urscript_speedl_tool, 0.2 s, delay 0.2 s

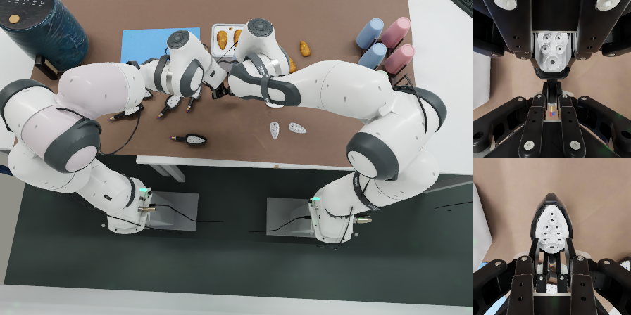R 0 1036 531, -19 98 -1, 3 0 -100, 32. L -45 1066 530, 33 94 1, 4 0 -100, 14. Camera 1145, 0 97 24, 100 0 0

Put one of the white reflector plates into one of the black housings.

speedl(in_tool([-0.002, 0.001, -0.002, 0.00, 0.00, 0.00]), a=5) # right
rq_move(124) # right
speedl(in_tool([0.000, 0.000, 0.000, 0.00, 0.00, 0.00]), a=5) # left
rq_move(255) # left
